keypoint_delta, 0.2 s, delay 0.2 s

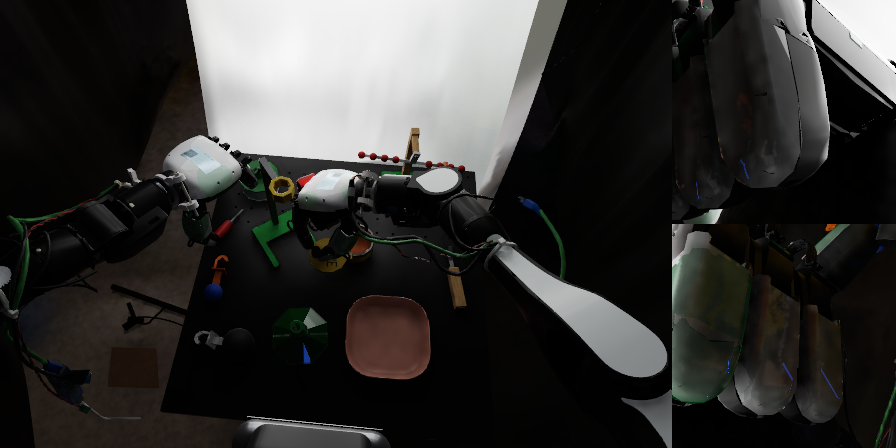R -27 680 348, -51 62 -59, 75 -1 -66, 14, tips 39 91 68, 39 52 72, 24 75 5, 40 72 -8, 55 71 -20. L -172 646 409, 36 93 -2, 54 -19 82, 95, tips 11 -132 82, 13 -12 86, 14 -73 18, 31 -74 7, 48 -74 -3. Camera 740, 1 86 51, 100 -1 0

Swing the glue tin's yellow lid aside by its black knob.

R487498501505500489540500480t500500500
